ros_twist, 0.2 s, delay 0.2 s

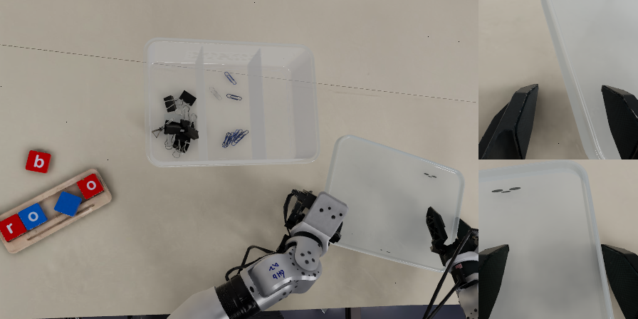R 271 -372 16, 81 -13 -58, -28 -95 -17, 71. L 297 -116 20, 60 -55 -58, -51 -82 25, 50. Camera 293 208 700, 11 -25 -96, 0 -97 25

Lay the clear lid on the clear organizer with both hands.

right_twist: {linear: {x: 0.004, y: 0.015, z: -0.009}, angular: {x: 0.00, y: 0.00, z: 0.00}}
right_gripper: {position: 0.070}
left_twist: {linear: {x: -0.012, y: -0.033, z: -0.017}, angular: {x: 0.00, y: 0.00, z: 0.00}}
left_gripper: {position: 0.050}
